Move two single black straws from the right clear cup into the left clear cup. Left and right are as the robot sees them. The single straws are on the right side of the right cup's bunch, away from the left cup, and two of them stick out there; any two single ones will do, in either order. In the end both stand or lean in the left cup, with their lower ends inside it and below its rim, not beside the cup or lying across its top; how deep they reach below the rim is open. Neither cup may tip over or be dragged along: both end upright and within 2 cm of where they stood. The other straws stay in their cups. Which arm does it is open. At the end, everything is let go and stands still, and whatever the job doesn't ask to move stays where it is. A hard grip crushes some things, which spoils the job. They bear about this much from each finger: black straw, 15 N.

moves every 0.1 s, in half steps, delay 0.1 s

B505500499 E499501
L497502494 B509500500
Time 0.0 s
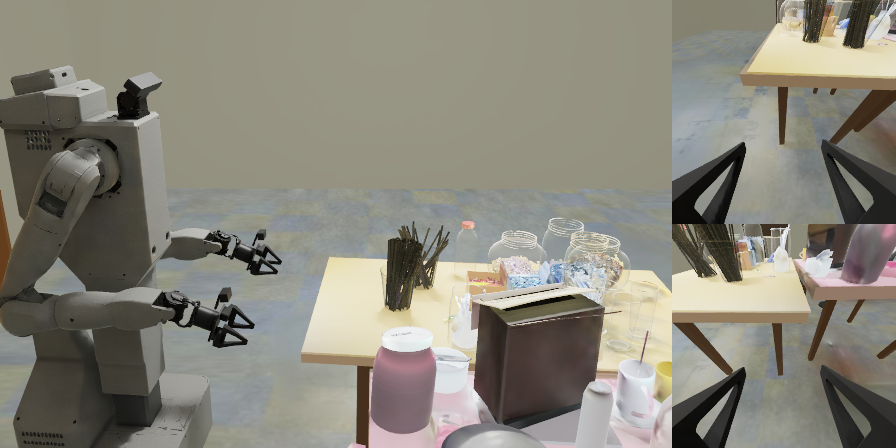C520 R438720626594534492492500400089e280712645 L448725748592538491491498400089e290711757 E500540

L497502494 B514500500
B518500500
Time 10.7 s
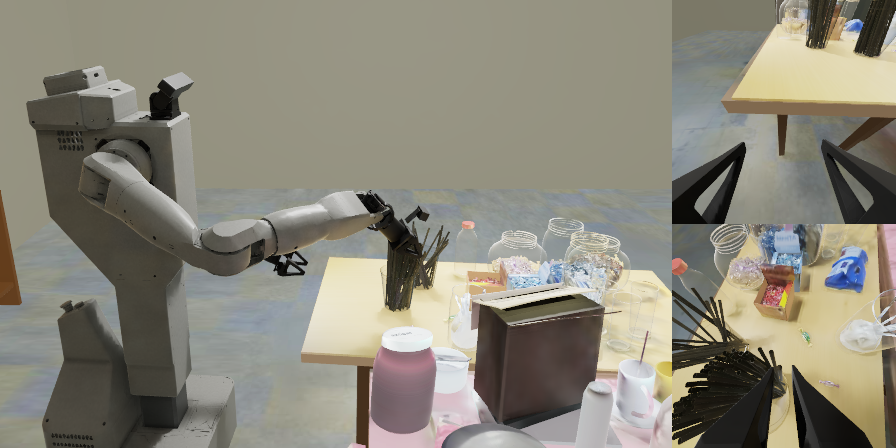C520 R556677659566572520515513402021e432645586 L471725745592538491491498400089e313711755 E500540

R506498501
R512486499
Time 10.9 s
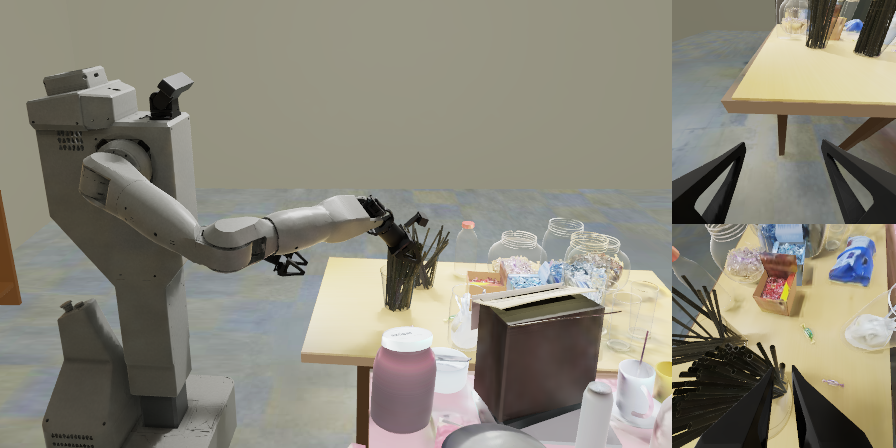C520 R555680660565573520516512402021e432644586 L471725745592538491491498400089e313711755 E500540

R506494499502500498485
R500500504500500500485
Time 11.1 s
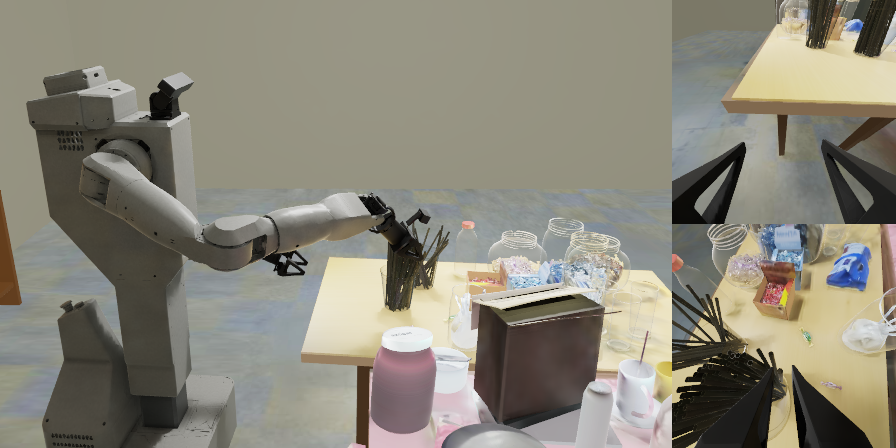C520 R557678660566572520515513402016e433643586 L471725745592538491491498400089e313711755 E500540

hold
hold
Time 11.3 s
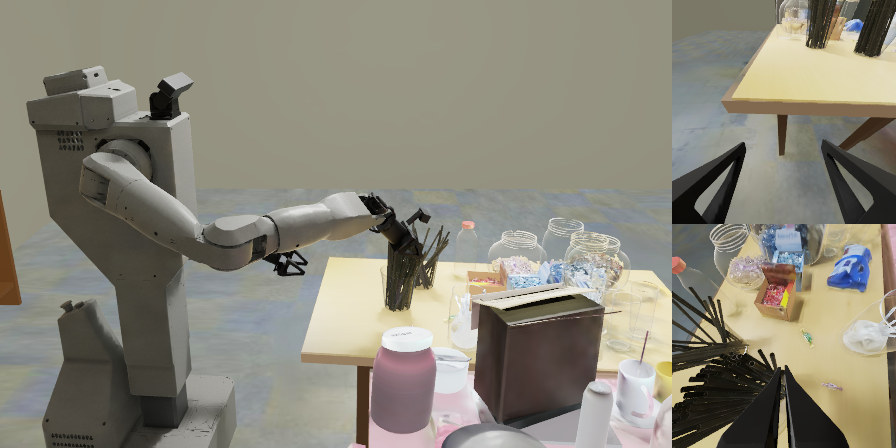C520 R557678660566572520516513402004e433643586 L471725745592538491491498400089e313711755 E500540

hold
hold
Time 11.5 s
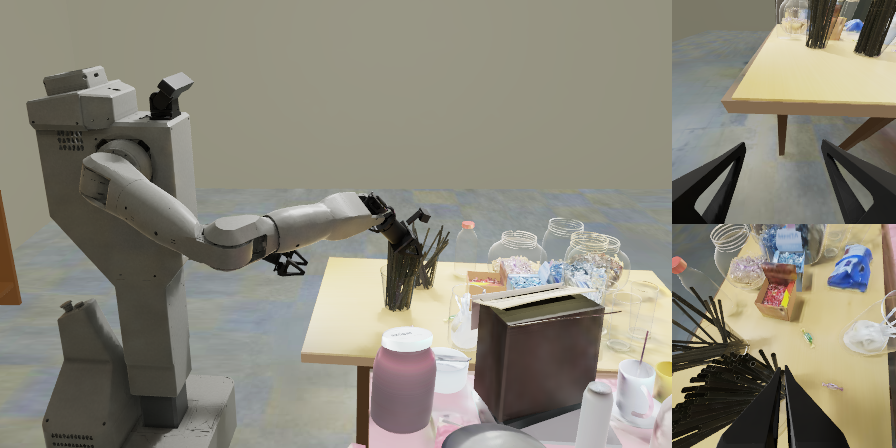C520 R557678660566572520516513402005e433643586 L471725745592538491491498400089e313711755 E500540

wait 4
R504480498
R506460497
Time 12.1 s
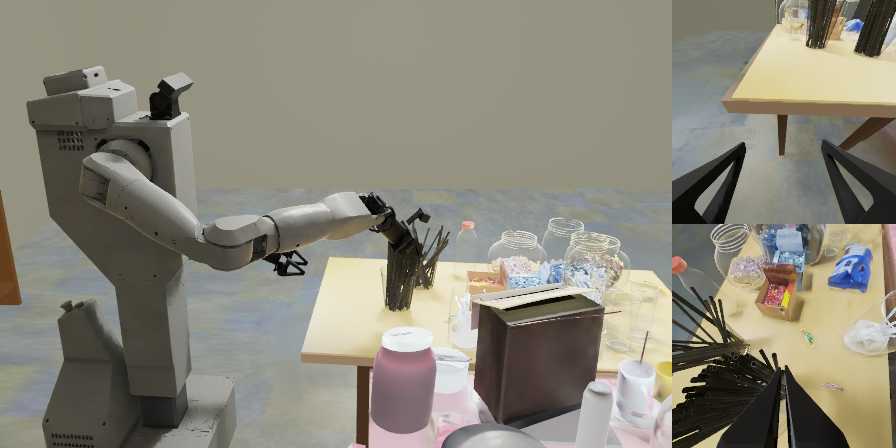C520 R557678660566572520516513402005e433643586 L471725745592538491491498400089e313711755 E500540

R510434495
R517412492
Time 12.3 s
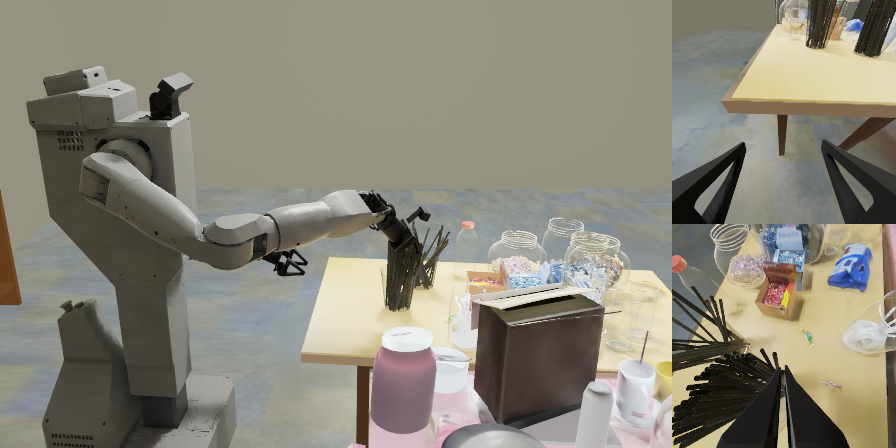C520 R557675660565573520516513402005e433642586 L471725745592538491491498400089e313711755 E500540

R521402492
R523404492
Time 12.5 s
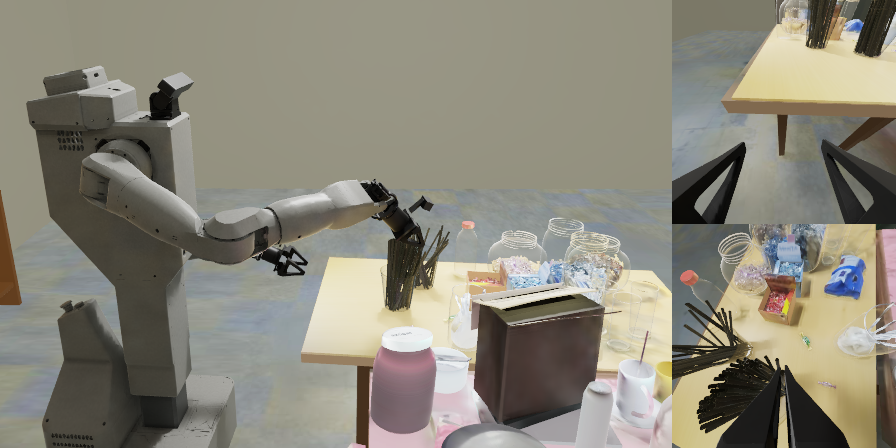C520 R558666659566573520516513402005e435638587 L471725745592538491491498400089e313711755 E500540

R521406492e514436503
R519404492e514430503
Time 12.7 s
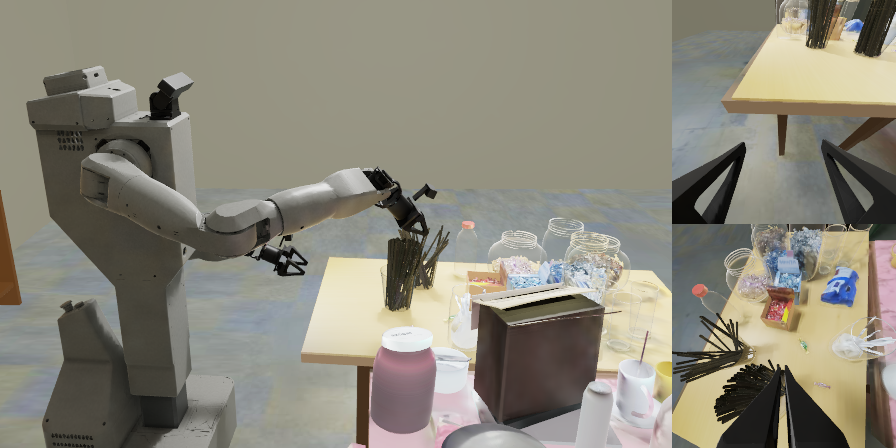C520 R560658658566573520516513402005e436634587 L471725745592538491491498400089e313711755 E500540

R517390492500498496500
R518380494499496492500
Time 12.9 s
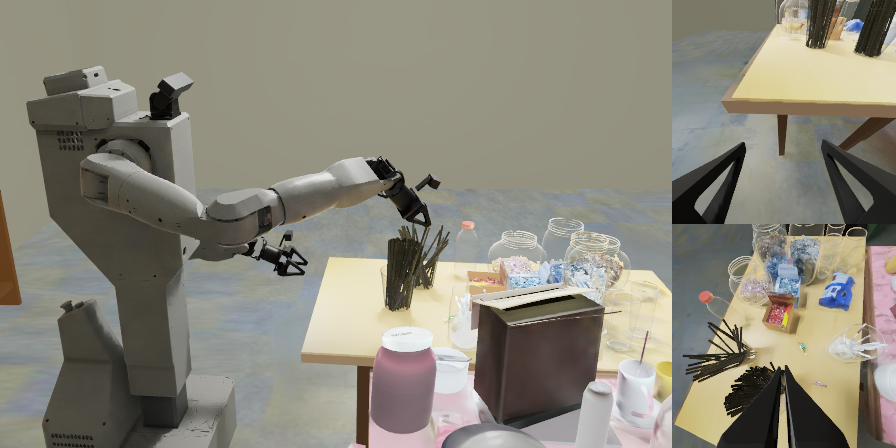C520 R562650658565573520516512402005e437628588 L471725745592538491491498400089e313711755 E500540

R510382501499494494500
R506384503499494494500e507428505
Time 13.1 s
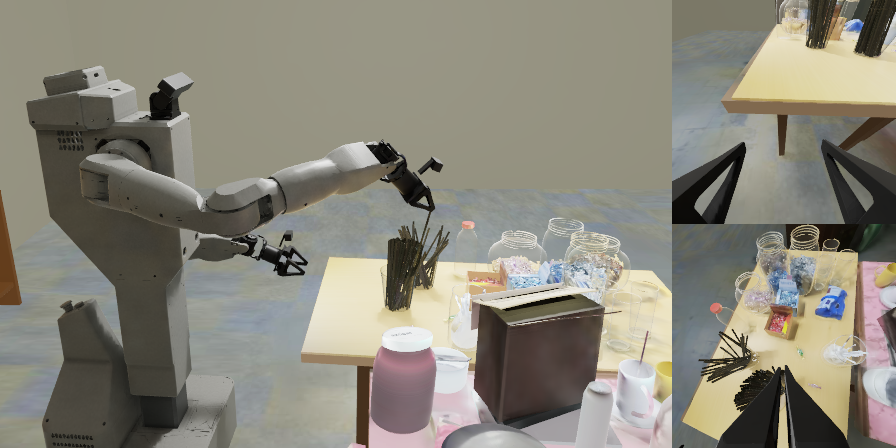C520 R563638657567572520517511402005e438622588 L471725745592538491491498400089e313711755 E500540

R509398535499490492500e512426517
R511402559497488490500
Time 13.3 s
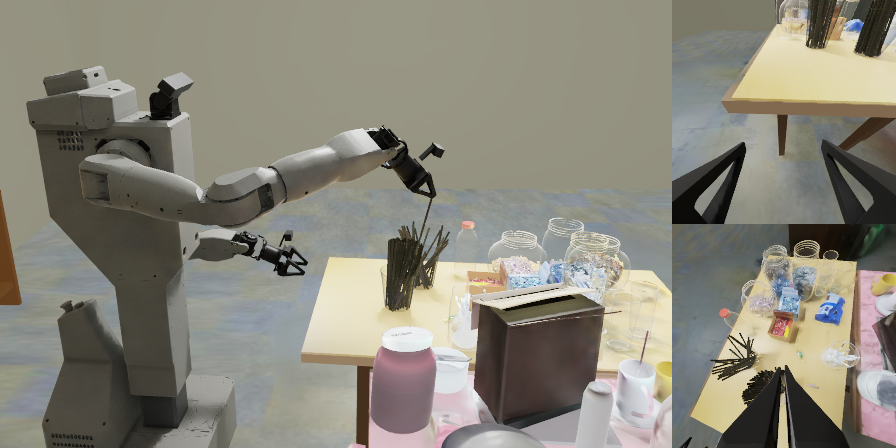C520 R564631657567571521519511402005e439618588 L471725745592538491491498400089e313711755 E500540

R510440581497488490500
R506482590497490492500
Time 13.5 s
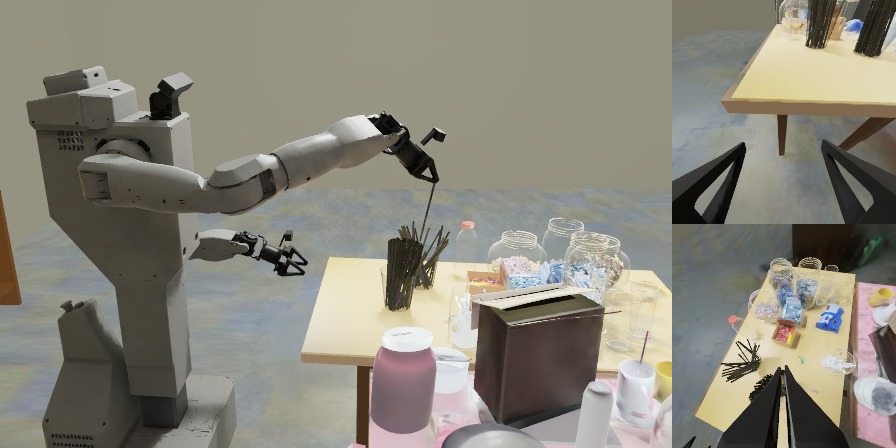C520 R566620662569569523523509403005e441611592 L471725745592538491491498400089e313711755 E500540

R506512586500490496500e518478539
R505518550500494500500e508472521
